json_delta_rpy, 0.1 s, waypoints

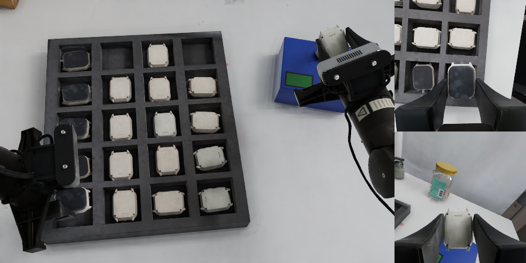R 381 -231 187, 96 17 -22, 24 -91 34, 37. L 171 160 88, 3 -34 -94, -99 -16 3, 37. Camera -10 0 724, 41 -5 -91, -1 -100 5

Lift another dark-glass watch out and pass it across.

{"right": {"position": {"x": 64.1, "y": 111.6, "z": 33.2}, "rotation": {"roll": 11.6, "pitch": 13.1, "yaw": 10.0}, "grip": 0.27}, "left": {"position": {"x": 20.0, "y": -23.1, "z": 40.7}, "rotation": {"roll": -7.9, "pitch": 23.5, "yaw": 41.4}, "grip": 0.26}}
